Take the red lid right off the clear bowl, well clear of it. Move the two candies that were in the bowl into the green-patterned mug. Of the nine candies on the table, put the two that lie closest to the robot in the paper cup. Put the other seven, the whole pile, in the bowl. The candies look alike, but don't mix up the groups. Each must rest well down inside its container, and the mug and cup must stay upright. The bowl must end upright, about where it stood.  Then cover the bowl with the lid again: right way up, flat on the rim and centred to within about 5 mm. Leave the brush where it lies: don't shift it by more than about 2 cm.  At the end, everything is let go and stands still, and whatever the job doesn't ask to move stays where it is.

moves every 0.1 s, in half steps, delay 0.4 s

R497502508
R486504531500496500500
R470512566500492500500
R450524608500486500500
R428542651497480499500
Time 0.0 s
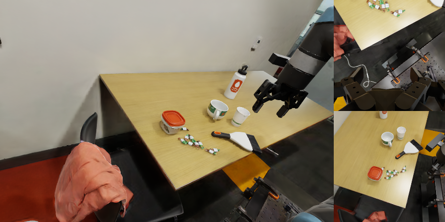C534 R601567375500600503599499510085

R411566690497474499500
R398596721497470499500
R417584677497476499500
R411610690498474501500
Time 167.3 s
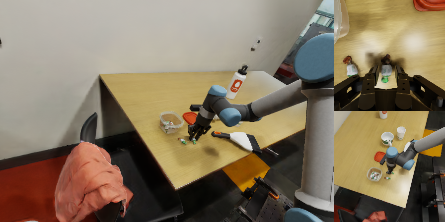C534 R585662440500600500592500539024

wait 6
R500488500
R500476500
R500458500
R498442501
R498450501
R499460503
R499474503
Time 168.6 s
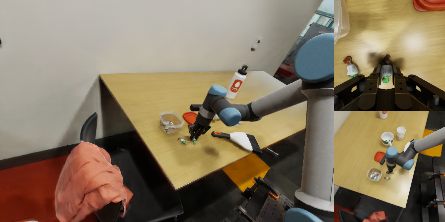C534 R585661440501600499592500539018

R499484503
R499488503
R499490503
R499492503
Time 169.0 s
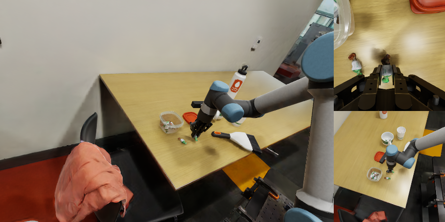C534 R585657439501600499592500539018

R501494502
R500498500
hold
hold
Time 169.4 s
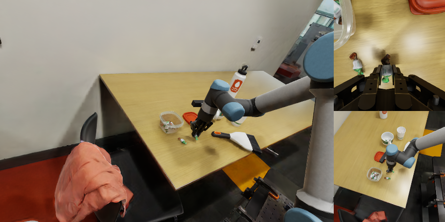C534 R585655440501600499592500539018

hold
hold
R490482502
R481462505
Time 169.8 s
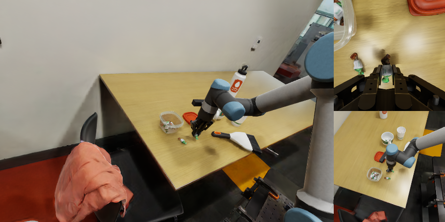C534 R585654440500600500592500539018

R448436514
R417416524
R388404533
R371396538
R360394542
R390418533
R388422531
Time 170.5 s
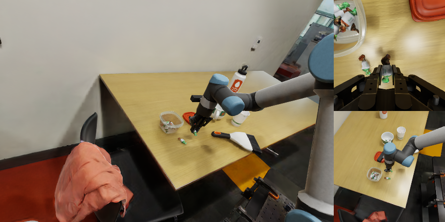C534 R580648441500600500592500539018

R413456524
R430484519
R446508515
R457526511
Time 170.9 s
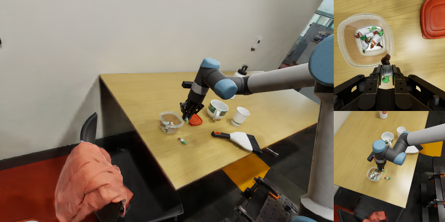C534 R565636446500600500592500539018

R463536510
R472534507
R481538505
R488542503
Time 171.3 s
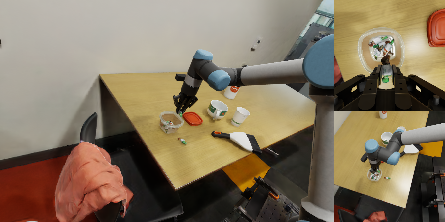C534 R555632449500600500592500539018

R494546502
R496550501
R498548501
R499550498
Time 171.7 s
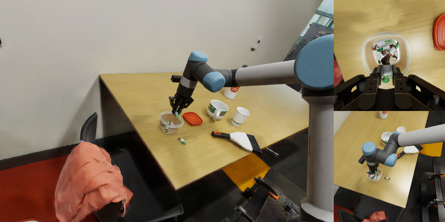C534 R552636449500600500592500539018

R501552497
R500556496
R500558496
R500552496
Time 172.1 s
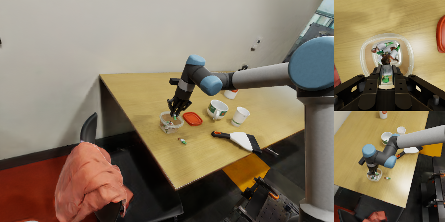C534 R551640450500600500592500539018

R502550495
R502546495
R502540495
R502538495
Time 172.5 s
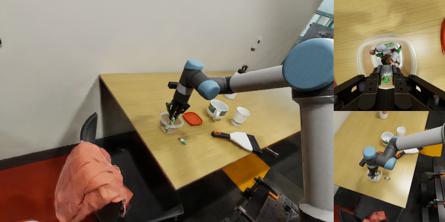C534 R551646450500600500592500539018

R502530495
R502522495
R502516495500500500514
R502512495500500500511
